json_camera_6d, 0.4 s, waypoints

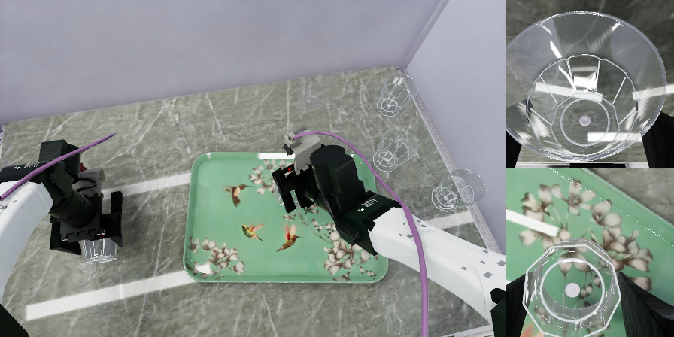R 92 29 728, -42 -33 84, 84 -49 23, 72. L -332 162 700, 0 46 89, 99 -15 8, 86. Camera 743, 1 -42 -91
{"right": {"position": [0.092, 0.029, 0.728], "rotation": [-0.335, -0.808, -0.485, 0.843, -0.487, 0.229], "gripper": 0.072}, "left": {"position": [-0.332, 0.162, 0.700], "rotation": [-0.172, -0.876, 0.451, 0.985, -0.153, 0.079], "gripper": 0.086}}

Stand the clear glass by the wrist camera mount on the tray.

{"right": {"position": [0.093, 0.030, 0.728], "rotation": [-0.331, -0.814, -0.477, 0.848, -0.479, 0.229], "gripper": 0.086}, "left": {"position": [-0.332, 0.162, 0.700], "rotation": [-0.172, -0.876, 0.451, 0.985, -0.153, 0.079], "gripper": 0.035}}
